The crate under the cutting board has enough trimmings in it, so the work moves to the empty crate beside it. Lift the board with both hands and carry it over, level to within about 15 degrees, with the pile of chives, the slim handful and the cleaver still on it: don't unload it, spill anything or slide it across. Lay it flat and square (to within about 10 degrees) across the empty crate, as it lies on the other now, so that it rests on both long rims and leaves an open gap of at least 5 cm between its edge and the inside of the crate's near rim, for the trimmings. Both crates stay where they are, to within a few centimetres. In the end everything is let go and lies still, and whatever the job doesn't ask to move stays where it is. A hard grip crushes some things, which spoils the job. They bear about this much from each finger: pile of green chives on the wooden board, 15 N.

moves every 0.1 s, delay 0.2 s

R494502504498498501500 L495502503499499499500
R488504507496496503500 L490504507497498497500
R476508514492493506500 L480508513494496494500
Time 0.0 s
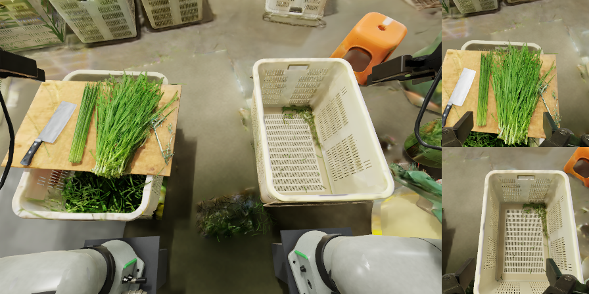C566 R587582329500589545600497505088e575533180 L407578322498586551600500504087e429534171

R465512521488489509500 L471511519492495491500
R456512526486487512500 L465512524491494489500
R454512529485485514500 L462513527490495489500
R453512530485485515500 L462513528490495488500
R454513530485486516500 L462514528491496488500
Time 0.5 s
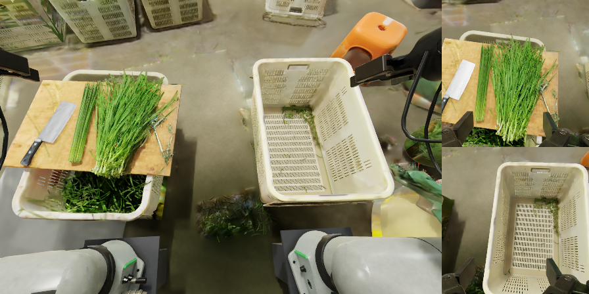C566 R577587332489593536599506515088e580526188 L398583324504590544599490511087e426526179

R454513528486487517500 L463514526491496487500
R454513526487487517500 L464514524492497487500
R454513525488488518500 L466514523492497486500
R454513523489488519500 L467514522493497486500
R454513523490489519500 L468514521494497486500
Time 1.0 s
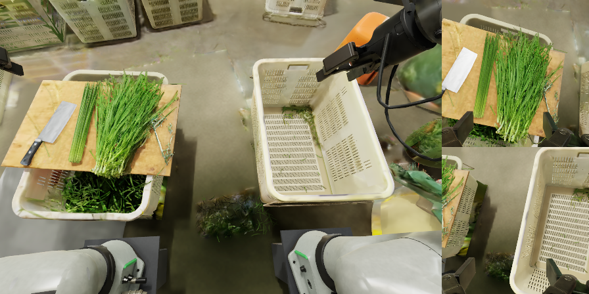C566 R561594340467593518592527528088e588514208 L384590331515592536595477520087e420514196

R455513522491490520500 L467515521494497486500
R455514522493491520500 L467516520495498486500
R455515522493492520500 L466516520496498486500
R455516521494493521500 L465517520496498486500
R455517521495494521500 L464518520497497486500
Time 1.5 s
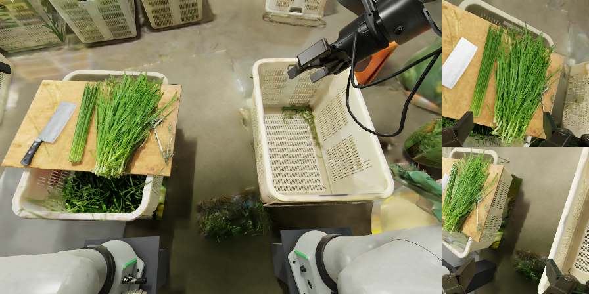C566 R545601345444583504579551534088e589508228 L372597336529590532588461528087e413509214

R455518522496496521500 L464519519498497486500
R456518522496497521500 L463520519498498486500
R456519521497498521500 L463521519499498486500
R457520521498500521500 L461522519499498487500
R457522521499501521500 L460524519500498488500
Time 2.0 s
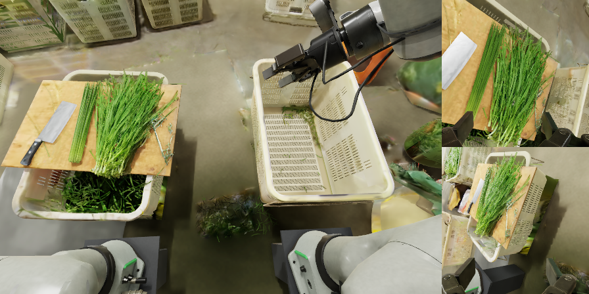C566 R528608348424565496560573533088e584506246 L360604339545583534576445533087e409508236

R458523521499503521500 L460525517500498488500
R458524520500504521500 L459527515501498488500
R459525520500506520500 L459527514502497487500
R459526520500507519500 L459528513503497487500
R459527519500508519500 L460528513504497487500
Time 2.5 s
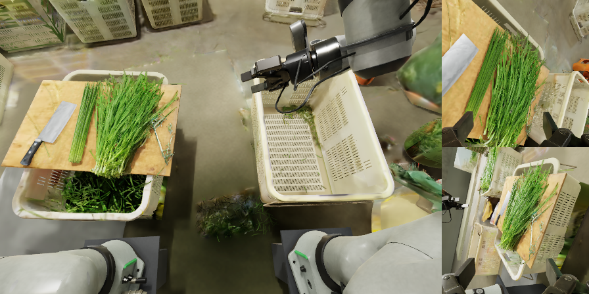C566 R514616351410544498542586530088e576508261 L349612343556574537565433536087e405513260

R458528518500510518500 L462528513505497487500
R458529518501511517500 L463527513506497487500
R459531516500513516500 L463527512507497487500
R460531515500514516500 L464527512507497487500
R462532513500515515494 L464527511508497487494
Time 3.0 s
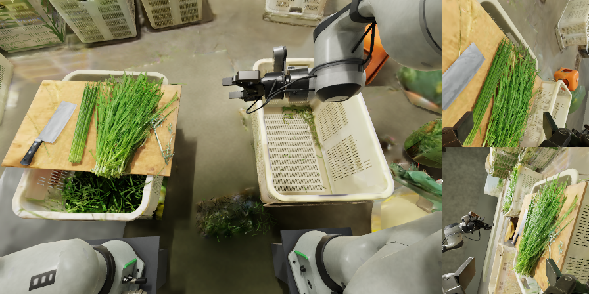C566 R498626356403520511522595524088e563516278 L335624346565560546548420537087e390529277

R464532511500516514494 L465528510509497488494
R466533510499518512492 L466529510510496488492
R467534510498519511500 L466529509510496488500
R468534508498519510500 L467530509511496489500
R469535507497519509500 L468531509511496489500
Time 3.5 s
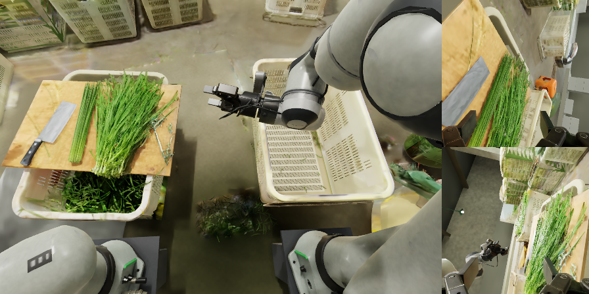C566 R484637359405503531509598518080e552526289 L323636348570545556531411532079e373545280

R470536507497520507500 L469532508512495490500
R470538508496520505500 L470532508512495490500
R470539508495520504493 L472533507512495490494
R471540509495519503493 L473533507512495490494
R473543509494519502492e493535525 L475535506512495491492
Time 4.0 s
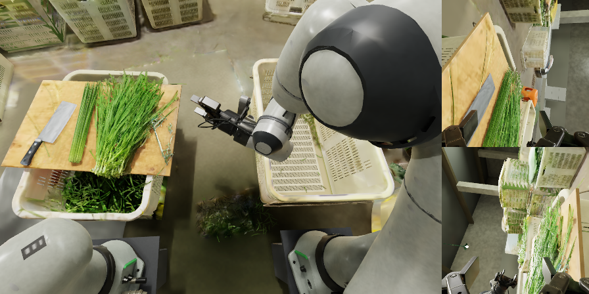C566 R474649360414498551505599511080e545535295 L314648350569530566518405523079e361562278

R475546509493518500500e525542544 L476536506512494491500
R481546511493517499500 L480534506511495492500
R491541517493517500500 L484530505510495493500
R499536521494516500500e557553549 L487524505509497494500
R501528516495512500500e547545537 L490512505507498495500
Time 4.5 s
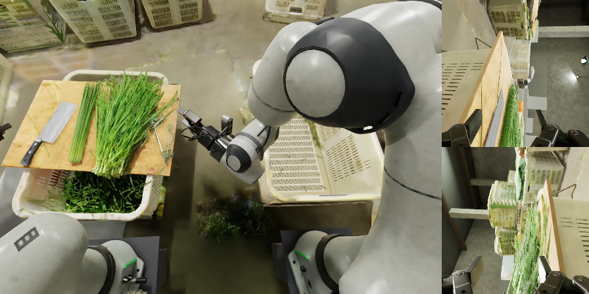C566 R463664359427503568505600501072e546547305 L306665350564512576507401511071e352584271

R498524511496510500494 L492508504505499496495
R496520507497507500495 L493505504504499497495
R493517503497505499495e519529514 L494504504504499497495
R492514502498504499500e521527513 L495504503504499497500
R494512504498504499500 L495504503504499497500
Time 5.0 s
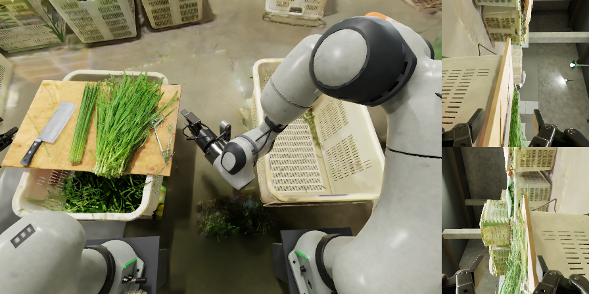C566 R464673362435507575505600495066e559560316 L304672351562506578503400505066e350597266

R497513505498504499500 L495505502504498497500
R498513505497504499500e527530512 L495504502504498497500
R496512503498503499500e529531511 L495504502503498497500
R496508503498503499500 L495501502503499498500
R497505503 L495498503
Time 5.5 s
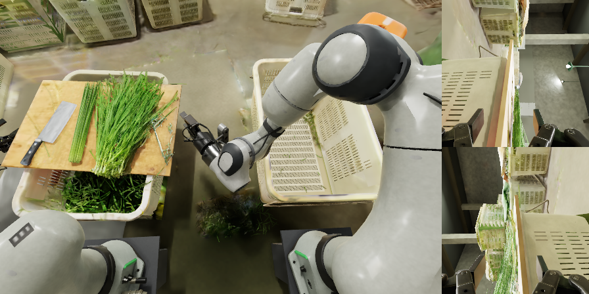C566 R463677362438510578507599492067e563566319 L304675351561503579502400502066e350602264

R497503502 L496495503
R494500501 L496494503
R493498500 L496494503
R495498501 L496494503
R498500501 L497495502
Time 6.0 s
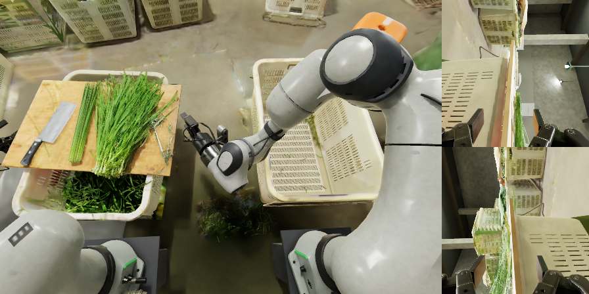C566 R463678363440511579507599491067e568570321 L303676351561502579502400502066e350605263

L499497500
R501502500
R501502499
hold
hold
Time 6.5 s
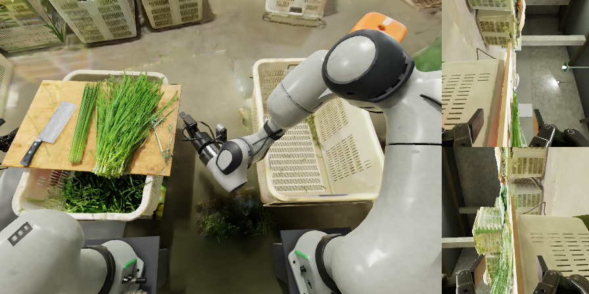C566 R462679363440511579507599491067e569572321 L302675352561500579500400500066e350606263

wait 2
R491503502502500502500 L509504502
R483507505504500503500 L518507504499502500500
R473510507506500504500e494541505 L529510506499503500500
R465513509507500505500e492552505 L539511507499504501500
R467512508506501505486 L538508505500504501486
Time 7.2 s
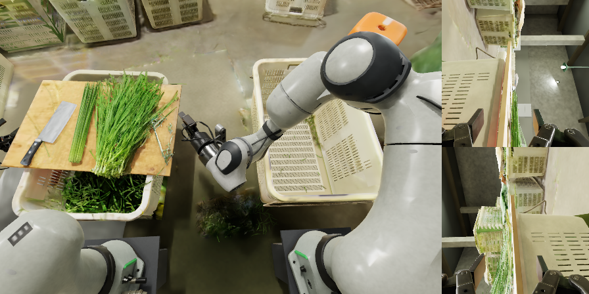C566 R459679364438508578505600494067e569576321 L304676352561499579499400500066e351606264

R474512508505502505486 L534503503499504502486
R483508505503502503473e501536501 L523498499499503502474
R489504502503501502486e505526500 L515495495499502503487
R494500501502501501474 L511496493499502503475
R499500501500501501486 L509497492499502503487
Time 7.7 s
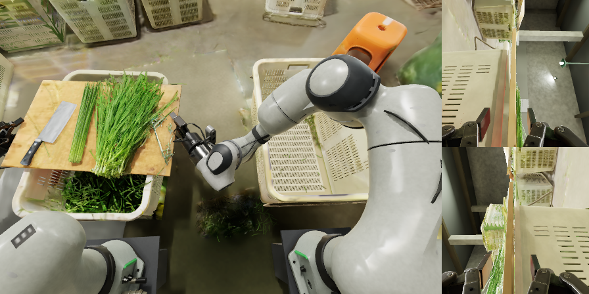C566 R450682366438501579501600500041e568588322 L313678356564498577497400499039e352604268

R500500500500500500461 L510499493498502503462
R500500498500500500473e510508500 L510499493498502503473
R499500498500499500474e509507500 L509499494498501502475
R499502498499500500489 L507500495499500501490
R500503497499500500490 L507499495499500499490
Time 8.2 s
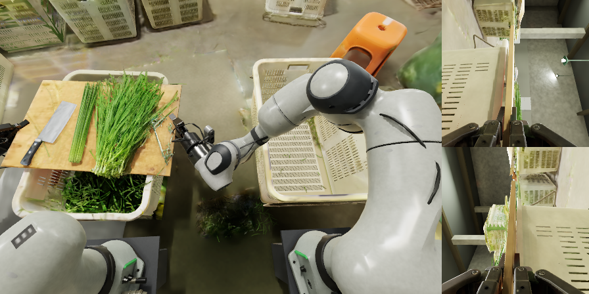C566 R450681367439499579500600501010e570591322 L314678355565501576501400500010e352601269

R500503497499500500490 L507499495500500498490
R501498497499500500490 L506494495500500497490
R502493497 L504489496500501497490
R502481497 L504477496501501497490
R502469497 L504465496501501496490
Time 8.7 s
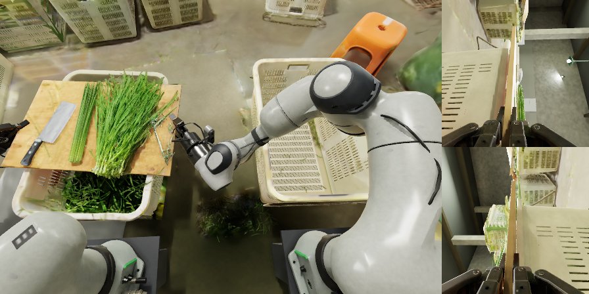C566 R450681367439499579500600501010e572593322 L314678355564503577503400501010e352597270

R503451497e526474501 L505449498501501496490
R504434498e533466500 L506435500502501496490
R508421499 L509425502503501496490
R506430500 L508436502503500496490e504447500
R511429499503500500490 L512437501503500496490e506445499
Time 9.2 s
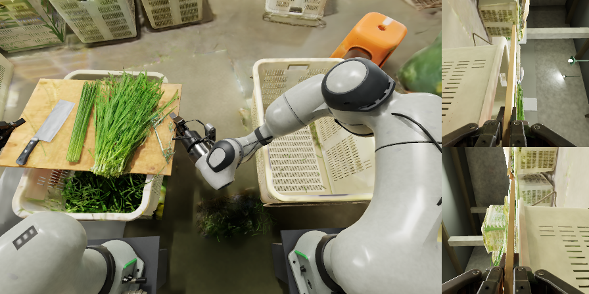C566 R452675367439503579500600497010e579591322 L315669354565505576503400504010e352586271

R516436497504499500490e531456494 L515446501503498496490
R522438496504498499490e535455492 L518451503504497496490
R520447496504498499490 L512462504503497497490
R515455496504498499490 L504471505503497497490
R507462494505498500490 L496476505503497497490
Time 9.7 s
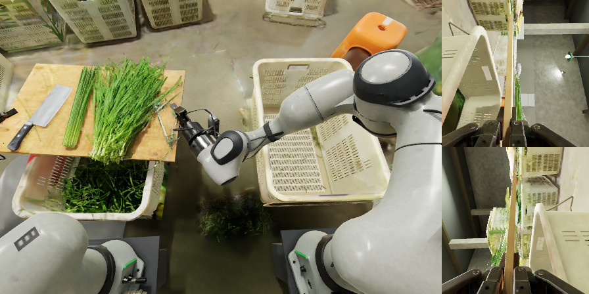C566 R457663368440503580500600496010e590588321 L324655354567504574503400504010e355570273

R499465491506498500490 L488479502504496497490
R495465491506497500490 L484480501505496497490
R494465492506497500490 L483480502505496498490
R495466494506498500490 L484480503505497498490
R497469497506498500490 L486482505504497498490
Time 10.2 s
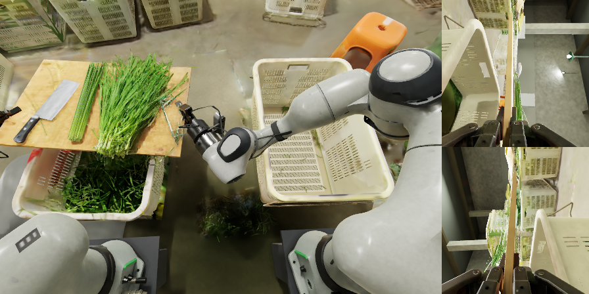C566 R459661368440504580500600495010e595586320 L326653354567505574502400504010e357565274

R500476503506499499490 L490488507503497498490
R503483508505499499490 L493495508502498498490
R506490513503500499490 L497500507
R507495514 L498503505
R507499512 L498505502
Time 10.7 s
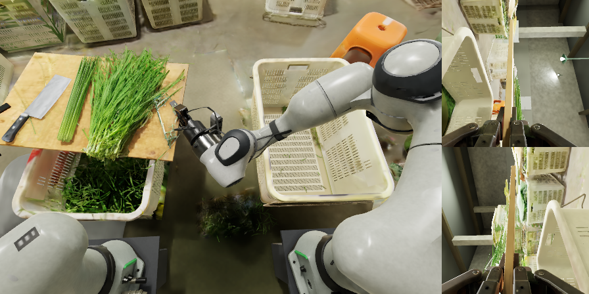C566 R457653364438501579500600499010e593581321 L323648354565500576501400499010e356564272

R505502509 L497507499
R505504507 L496508497
R504505506 L496507497
R504505506 L495505497
R504504506 L495503497
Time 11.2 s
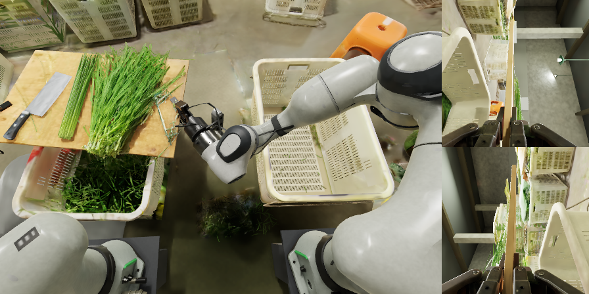C566 R458652365437500578500600500010e593577320 L324648356565499576499400499010e356565272

R504503507 L496501497
R504503507 L496499497
R505503507 L496499497
R505503507 L496499497
R505503507 L496499497
R505503507 L496498497
R505503507 L496499497
R505503507 L496499497
R505503507 L496499497
R511502508 L503499497
R517502508 L509499498
R530501508 L523499498
R543499509e538497489 L537500498
R555497508e547493484 L549499498
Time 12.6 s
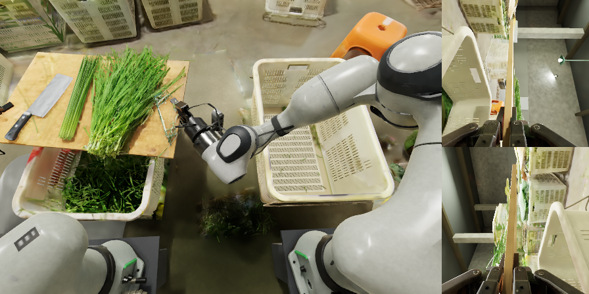C566 R458653365437501578500600499010e595577320 L324650356565500576498400501010e357565273

R561494506501501500490 L557496496500498502490
R563491504 L559492496501497503490
R561489503 L558488495501497503490
R558488502503500502490 L556487494501496503490
R555487501503499502490 L554486493501496504490
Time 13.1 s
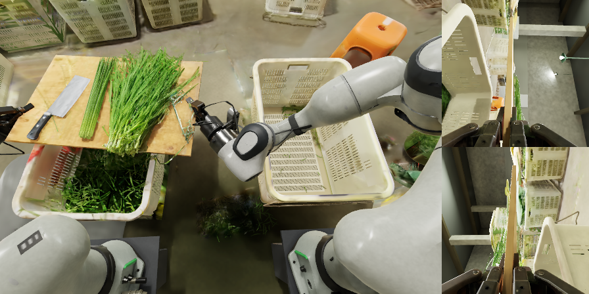C566 R475654368438503579502600497010e605573316 L341653358566499575497400502010e361560277

R554487501503499502490 L554487492501496504490
R553486500503499502490 L554488492501496504490
R553486500503499502490e527470474 L554488492501496504490
R554486500503499502490e524469473 L554488492501496504490e522460491
R554487500503499502490 L554488492501496504490e522462491
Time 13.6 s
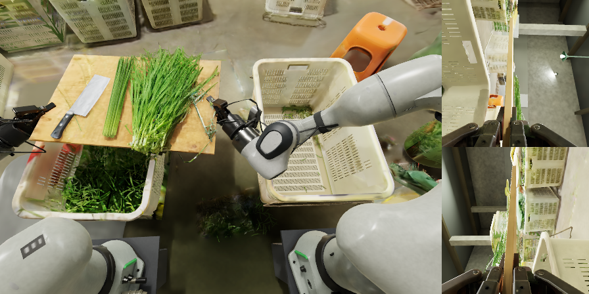C566 R493654370438503578502600498010e616566309 L359653359566499575497400502010e368551280

R553486501503499502490 L554488492501496504490
R553486501503499502490 L554488491501496504490
R554487500502499503490 L555488491501496504490
R544488499502499503490e515479476 L545488491501496505490
R544489499502499503490e512479477 L545487490502497505490
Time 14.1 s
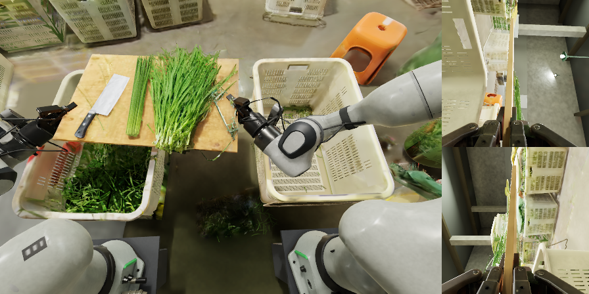C566 R511653371437503578502600498010e622557301 L377653360565499576496400502010e373545280

R545489500502499503490 L546487490502497505490
R548489501503499503490 L549486490502497505490
R542489501503499503490 L543486490502497505490
R545489501503500503490 L546486489502498506490
R547490501502500503490 L548486489502498506490
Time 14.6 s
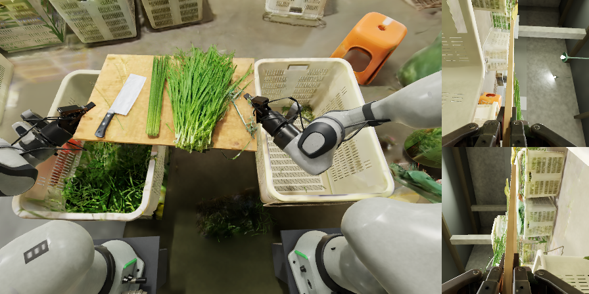C566 R526653373436503577502600498010e625550294 L392654361563499577495400502010e378541282

R551490501502499503490e509485478 L552487488502498506490
R545491501502500503490e507487481 L546487487501498506490
R547491502503500502490 L548487486501499506490
R548490504503500502490 L549486486502499506490
R551489505504500503490 L553485486503499506490
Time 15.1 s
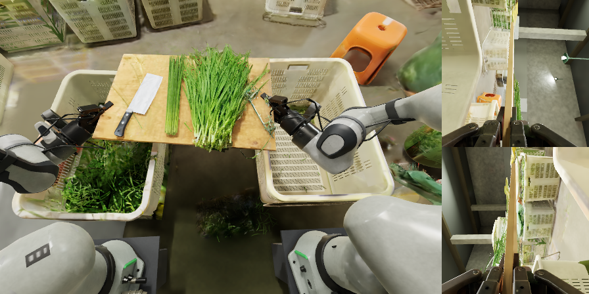C566 R541653373436504576502600497010e627545288 L407654362562499579495400503010e383538284

R545490506504500503490 L547485485503500506490
R548491507504500503490 L550485485502500506490
R549492507504500503490 L552485484502500506490
R553492508504500503490 L555485484502500506490
R547492508504500503490 L549485482502501506490
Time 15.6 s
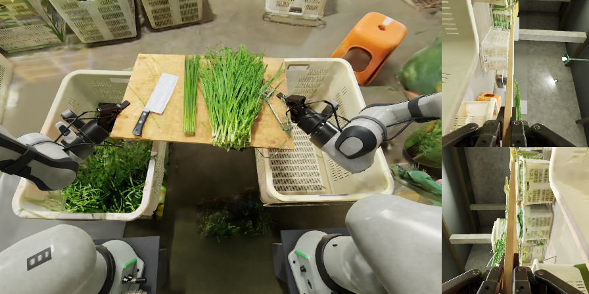C566 R554653374435504576503600497010e628541284 L420654363560499580495400503010e388536285

R549492508504500503490e508502491 L551486481502502506490
R550492507504500503490e508503492 L553486481502502506490
R554493508504500503490 L557486480502502506490
R547493507504500503490 L550486480502502506490
R549494507504500503490 L552486479502503506490
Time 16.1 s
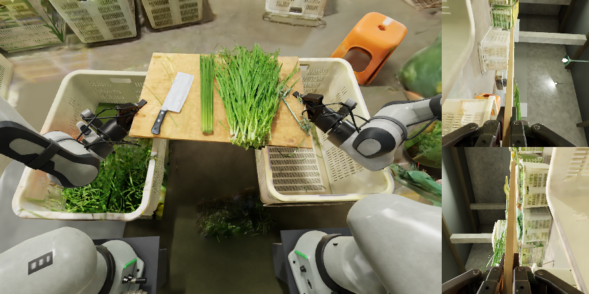C566 R571652375434504575503600497010e630540280 L437654365558499582495400503010e394535288

R551494506504500504490 L554486478503503506490
R555495506504500504490 L558486478503504507490
R549496505504501504490 L552487477503504507490
R551497504504501504490 L554488477502504507490
R552498504504501504490 L555489477502504507490
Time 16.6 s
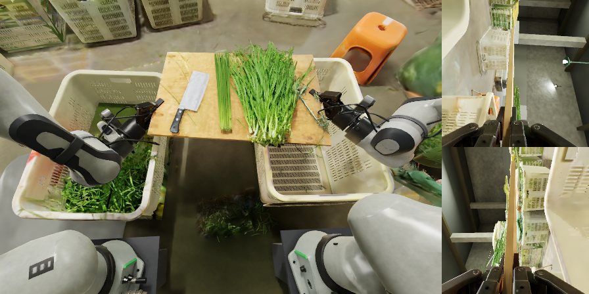C566 R586651378433505574503600497010e631539278 L452653366556499583494400503010e399535290

R556498505504500504490 L559489476502505507490
R549499505504500504490 L553490475503505507490
R551500505504500504490 L555491475503506507490
R553502504505500504490 L556492474503506507490
R557504504505500504490 L561493474503506507490
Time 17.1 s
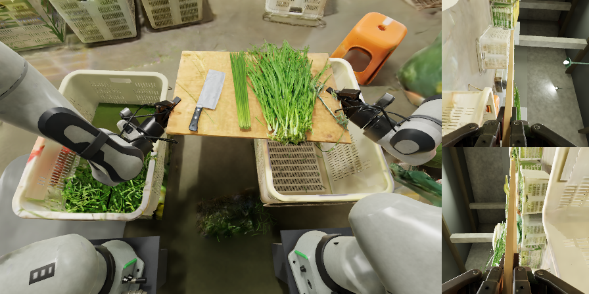C566 R601650379433505574503600496010e633540276 L467652367555500584494400503010e406535292

R551506504505501504490e520528500 L554495474503506507490
R554508504505501504490e522531500 L557496474503506506490
R555510504505501505490 L559498475503506506490
R559510506504501505490 L563499477503506506490
R553511506504501504490 L556499479503507506490
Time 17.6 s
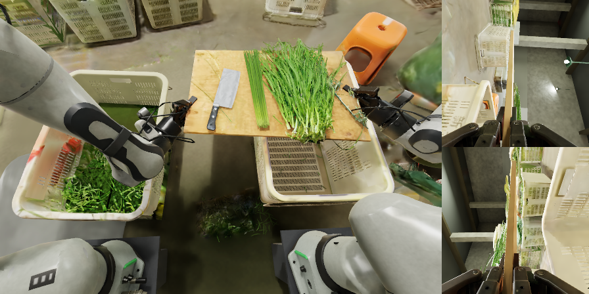C566 R615648380432505573504600496010e635542275 L481650366553500585495400503010e412535294

R555511505504501504490 L559499480503507506490
R558511505504501505490 L561499480503507507490e507510509
R562512504505501505490 L565498479503507507490e505513510
R555512503505501505490 L558498478504507507490
R556516502505501505490 L559502478504507506490
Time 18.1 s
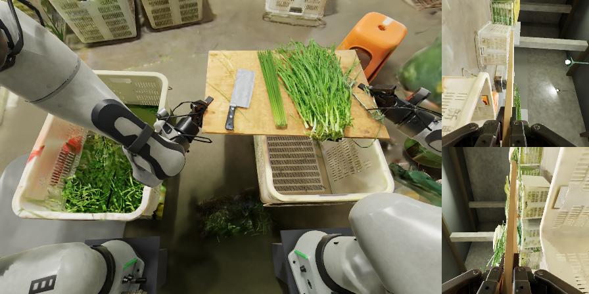C566 R630648382432506573504600496010e638546275 L497650367552500585495400504010e416539298

R557520501505501505490 L560506477504507506490
R562523501504501505490 L565509477503507506490e503531519
R556522500504501505490 L559508477503508506490e497531518
R555529499504501505490 L557515477503508506490
R551537499505501505490 L554522477504508506490
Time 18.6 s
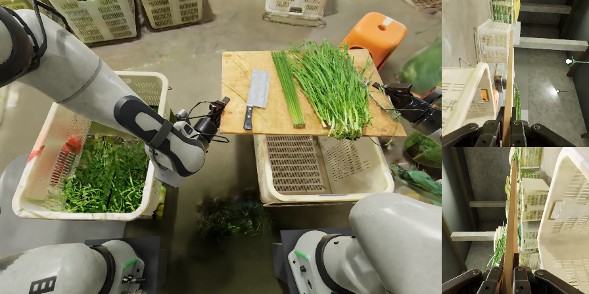C566 R645649384431506572504600496010e642554276 L512653368552500586495400504010e418547303

R551544499505501505490 L554528477504507506490e501552522
R546542498504501504490 L549523476504508507490e497549519
R544547497504501505490 L546528475504508506490
R540550497504501504490 L543531475505509505490
R537551497504501504490 L540533474505509505490e500554512
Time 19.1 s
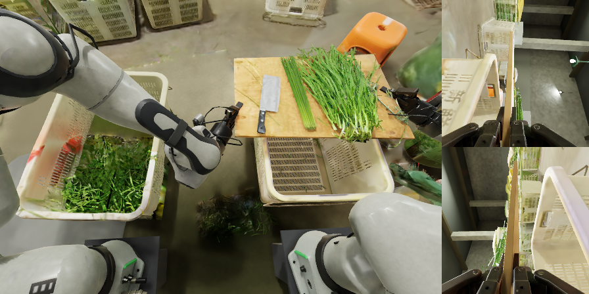C566 R656658386430505572504600496010e646568277 L523663369550502587496400505010e419563310

R534548496504502504490 L536530474505509505490e499550509
R529545495504502504490 L532526473505509505490
R525540493504502505490 L528521472505510505490
R523535493504502505490 L525515472505510505490e493531502
R521530492504502505490 L524509472505511505490e491526501
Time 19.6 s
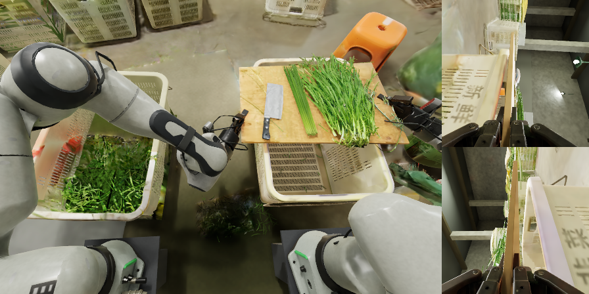C566 R662670387430505571504600497010e648582279 L528676370549503587496400505010e419579314

R521528491503502504490 L523506471505511505490
R519526491502502504490 L522502471504510504490
R519526490502503503490 L521502470504510504490
R518527490501503503490 L521503469503510505490
R518529489501503502490 L520505469503510505490e490516499
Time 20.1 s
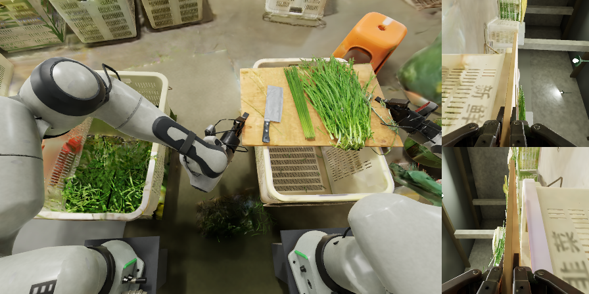C566 R663674388429502571502600499010e648590280 L530680370550501587496400503010e418587314

R517531489501503502490 L520508468503510505490e491517499
R517530489501503502490 L520507468502510505490
R517528489501503502490 L519506467502509505490
R517526489501503502490 L519506467501509505490
R517525489501503502490 L519506467501509505490
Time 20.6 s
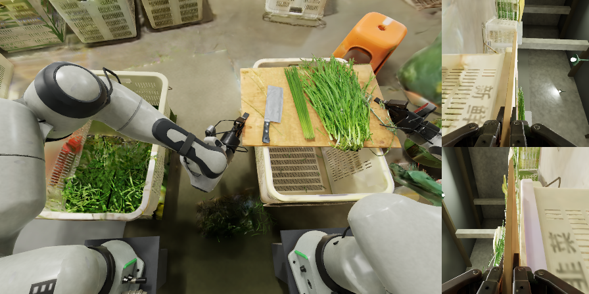C566 R663675388429501571501600499010e648593280 L530681371550499587496400502010e418589314

R517525489500504501490 L519506467501510505490
R517525489500504501490 L519506467501510505490
R517525489500504501490 L519506467501509505490
R517525489500504501490 L519506468501509505490
R516525489500504501490 L518506469500508504490
